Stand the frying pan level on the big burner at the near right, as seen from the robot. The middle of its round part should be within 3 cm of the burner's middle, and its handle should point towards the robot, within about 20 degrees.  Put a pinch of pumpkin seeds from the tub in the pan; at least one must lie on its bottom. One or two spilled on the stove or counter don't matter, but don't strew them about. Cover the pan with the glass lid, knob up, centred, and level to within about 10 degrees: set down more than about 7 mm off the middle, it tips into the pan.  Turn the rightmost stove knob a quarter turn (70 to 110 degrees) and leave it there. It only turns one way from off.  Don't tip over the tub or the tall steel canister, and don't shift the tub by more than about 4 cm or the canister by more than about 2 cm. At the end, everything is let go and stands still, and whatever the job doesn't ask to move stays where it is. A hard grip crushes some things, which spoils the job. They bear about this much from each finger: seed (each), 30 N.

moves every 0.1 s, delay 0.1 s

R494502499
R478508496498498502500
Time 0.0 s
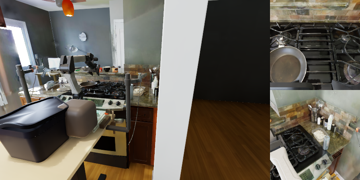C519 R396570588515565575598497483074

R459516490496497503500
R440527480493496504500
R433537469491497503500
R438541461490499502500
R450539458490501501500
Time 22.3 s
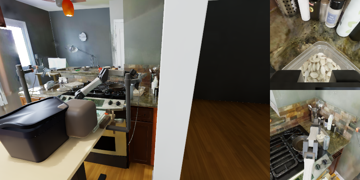C519 R515613591563569535550499413013

R500500500500500500494
R500500500500500500495
R500499500500500499495
R501499500500500499505
R500498500
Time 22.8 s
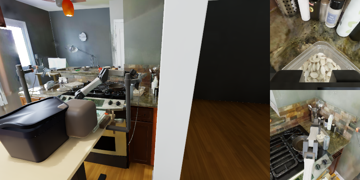C519 R515613592563569535550499413012

R499497499
R500494499
R500492499500500499500
R500485499501500498500
R500478499502500497500
R500472499502500496500
R500466500503500495500
R500466500503500495500
R500466500503500495500
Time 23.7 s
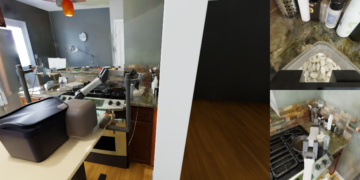C519 R515613592564568536550499413012

R501466500503500495500
R501466500503500495500
R501466500503500495500
R501466500503500495500
R501468500503500496500
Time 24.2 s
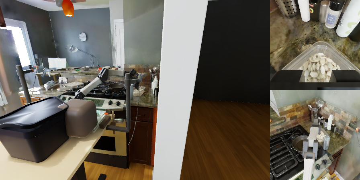C519 R515611591564568536550499413012

R501476500502500497500
R500489500
hold
R500505499
R500504500
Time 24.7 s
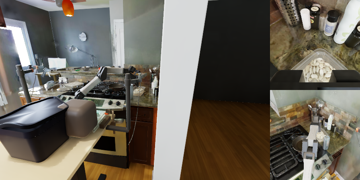C519 R515603592567564538550499413012

R501503501
R501505501
R501508500
R500511500
R499511500
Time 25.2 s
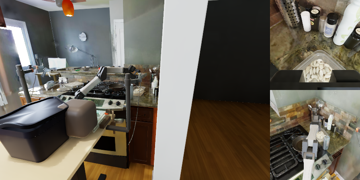C519 R515601592567564538550499413012

R500511500
R500510500
R500508500
R500504500
hold
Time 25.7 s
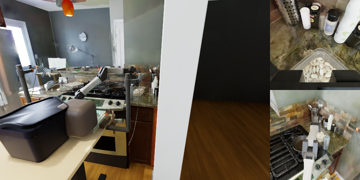C519 R515604592566565537550499413012

hold
hold
R485483499500496499507
R471467499500491499500
R457455498500487500500
R453434504503485497500
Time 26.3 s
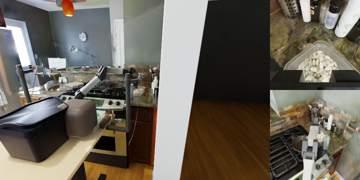C519 R510607589562570536552498415012

R466437508505488495500
R464451507504489496500
R460472503501490500500
R455488499498491503500
R452489500497491503500
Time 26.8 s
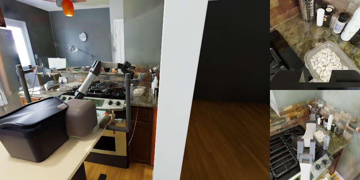C519 R497592590558568545563498422012

R450486500498492503500
R449483499499492502500
R449483498499493502500
R450486498499493503500
R449489497498493503500
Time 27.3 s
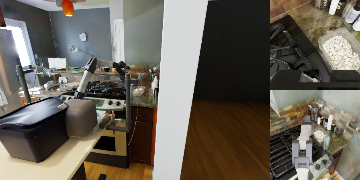C519 R479592590549574546570498429012

R451500498497493504500
R453509497497494504500
R465508498498496503500
R476515499499497502500
R484519503500499501500
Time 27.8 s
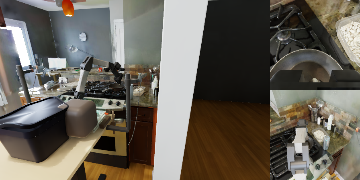C519 R462598590539580545576499435012

R487520504
R491510506
R497500507504500498500
R503492506505501497500
R503491505505501497500
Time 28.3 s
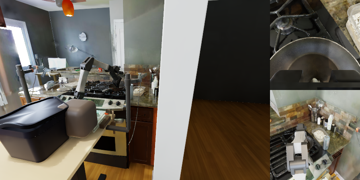C519 R457606590536583543578499437012

R502492504504501497500
R501494503503501498500
R500494502503501498516
R500495501503501499516
R500495501503501499510
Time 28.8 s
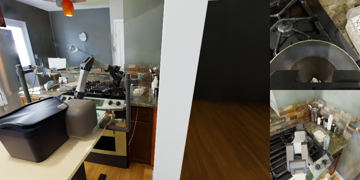C519 R458606590537582544578499437024

R500495501503501499500
R499495501
R500493501
R500491501
R500474501502499498506
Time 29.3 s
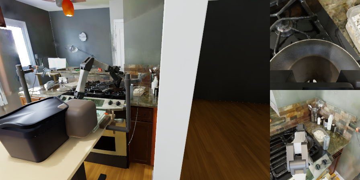C519 R458607590537582544577499437028

R499461500502497498506
R493451495502494498518
R487445491502492498513
R477448483500489499524
R470454479498487501515
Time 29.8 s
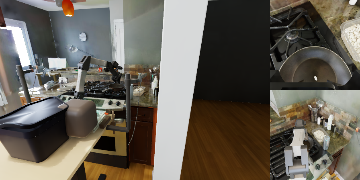C519 R457590590539577550579499439053

R476473483497489502509
R484491488496492503500
R491504493495495503500
R495508496495497503500
R497507497496497503500
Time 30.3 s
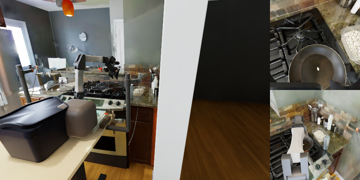C519 R451579586536576555584499446065

R498506498497497503500
R499505499497498502500
R501504500
R502505500
R502505500
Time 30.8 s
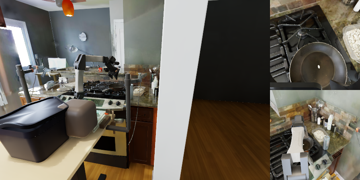C519 R449580585533578553585499448065

R501503500
hold
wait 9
R499499503501499499500
R492500513501496499500
R480501527501492499500
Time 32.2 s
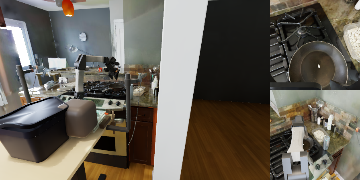C519 R450581585533579553585499448065

R466502544501488499500
R448504561502482499500
R433505571503479499500
R419506573504477499500
R405506573504476499500
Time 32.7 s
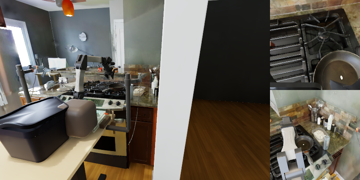C519 R431583604521578560595499468065

R391506570505474499500
R377507563505473499500
R366508553505473499500
R357509540505473500500
R354510525505473501500
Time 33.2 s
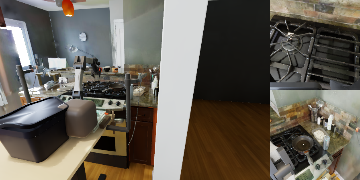C519 R381587630495575566600499509065

R355511510505474501500
R360511496505476501500
R368511486505478502500
R380510478504480502500
R396508474504483502500
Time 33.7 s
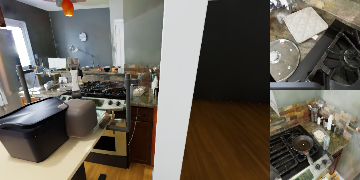C519 R321592629467572561588499548065

R415506474503486502500
R436505478503490502500
R459504487502495502500
R480503496
R493502503
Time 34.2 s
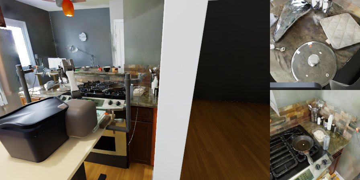C519 R291594618454570555576499565065

R497501504
R497501503
R497502503
R497502502
R497502502
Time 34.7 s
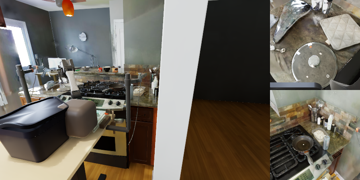C519 R290594618454569556577499564065

R498502500
hold
hold
hold
R493511507
R486522515
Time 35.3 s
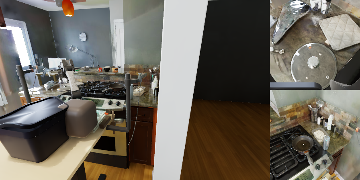C519 R290594619455569557578499563065

R482529520
R482533519
R484529516499499499500
R484520515
R486513512
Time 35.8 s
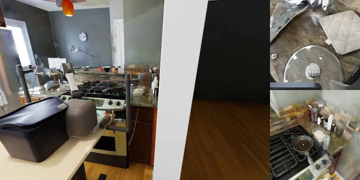C519 R284607627455570556578499563065

R491506506
R493507502
R494509501
R494511501
R494513500
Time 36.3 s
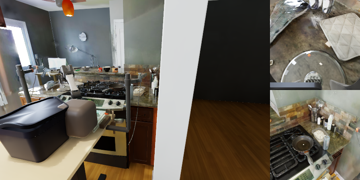C519 R281609632454568558578499563065

R495513500
R495511500
R495510499
R496509498
R498508496
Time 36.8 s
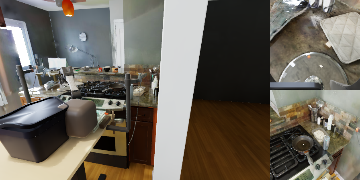C519 R279613634454567558578499563065

R498506495498498498500
R499505494498498498500
R499505494498498498500
R500506493498498498500
R500506493498498498500
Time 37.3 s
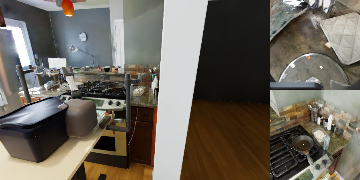C519 R279613634454567558578499563065

R500506494498499498500
R500506494498499498500
R500505495
R501504497
R502504499
R502503500
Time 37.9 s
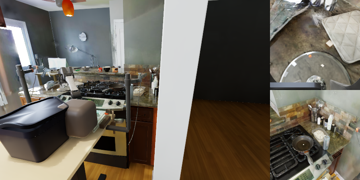C519 R278614633454568557577499563065

R502503500
hold
hold
R500498502
R500498502
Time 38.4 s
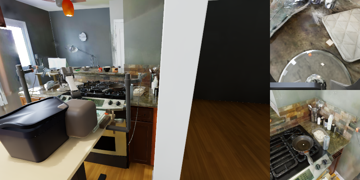C519 R279615632455569556577499563065

R500497502
R500498502
R500498502
R500498501
R499498501500500501460
R499498501500500501460
R499498501500500501460
R499498501500500501464
R499498500501500501464
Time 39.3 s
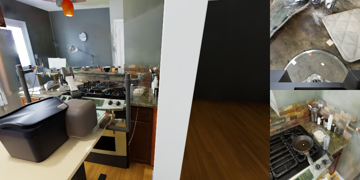C519 R278615632455569556577499564037

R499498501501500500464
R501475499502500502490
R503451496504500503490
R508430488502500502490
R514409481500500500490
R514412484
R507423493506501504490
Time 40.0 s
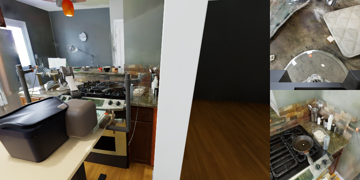C519 R280608629457574552577500564037

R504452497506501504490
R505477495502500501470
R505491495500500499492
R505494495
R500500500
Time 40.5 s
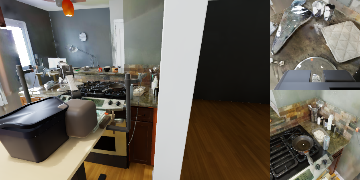C519 R280594628454569556577499564000

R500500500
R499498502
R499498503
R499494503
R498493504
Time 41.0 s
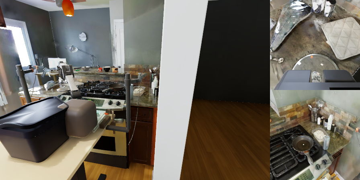C519 R281596627455571554577499564000

R498493504
R498492504502500502500
R498492504
R498492503502500502540
R498494502502500501540
R499498501501500501540
R500499501500500500536
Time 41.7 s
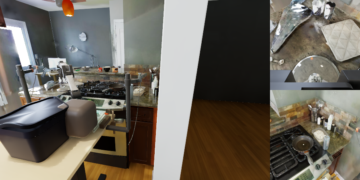C519 R281595628454569556577499564038

R500499500500500500518
R500500499500500500509
R501503499
R501504499
R501502499
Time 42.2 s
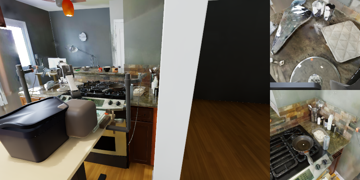C519 R280594629454569556577499564065

R501502499
R501502499
hold
hold
R500497500
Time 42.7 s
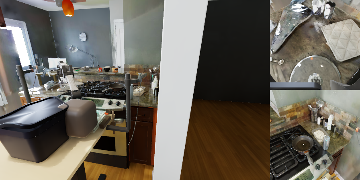C519 R281595628454569555577499564065

R500497500
R500497500
R500497501
R500498501
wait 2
R499514501499500499500
R499527501498500498500
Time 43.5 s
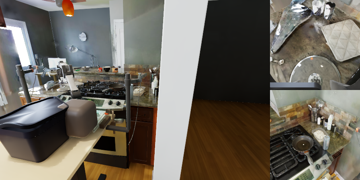C519 R281595628454569556577499564065

R500536501497500498500
R500537501497500498500
R499523502
R497515505
R496513507
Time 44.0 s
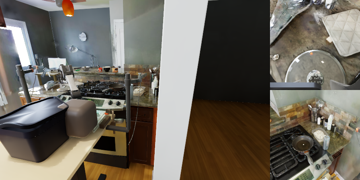C519 R281605627456573553577500564065

R496516505
R497516504500500499500
R498517504
R498520503
R499523503
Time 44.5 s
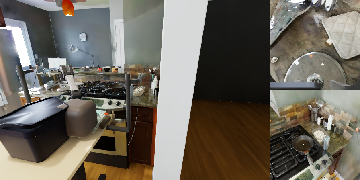C519 R280606629455571555577499564065

R499527502497500498500
R500529501497500498500
R500529500496500497500
R500529499496500497500
R501529499496500497500
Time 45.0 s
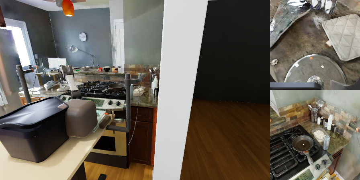C519 R280606630454569556577499564065

R501529499496500497500
R501529499496500497500
R501528498496500497500
R501523498496500497500
R501512498
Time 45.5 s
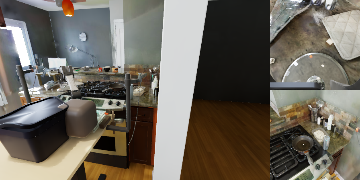C519 R280611630456571554577499564065

hold
R500493500
R500492500
R500492500
R500492500
R500492500
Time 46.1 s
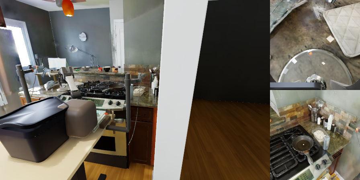C519 R280615629457573553577499564065

R499491501
R499491501
R499492502
R500495501
R500496500
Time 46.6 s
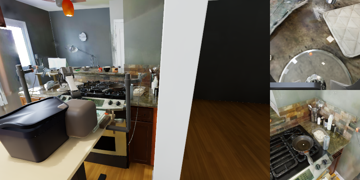C519 R280614629457573553577499564065

R499496500
R499496500
R500496500
R500496501
R500496501
R500496500
R500497500
R500497500
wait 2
R500503500
R500504500
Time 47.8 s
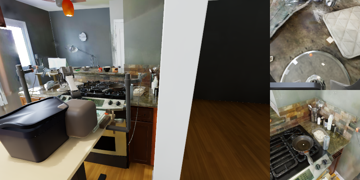C519 R280612630456572553577499564065

R500504500
R500507499500500500491
R501510499500500500491
R501510499
R500505501
R498498502501500501494
R498499502
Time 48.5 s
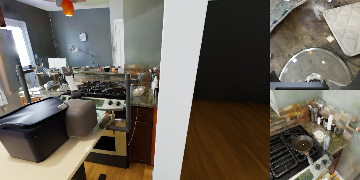C519 R280615629457573553577499564055

R499499501
R499499501
R499499501
R499499501
R499499501
R499499501501500501460
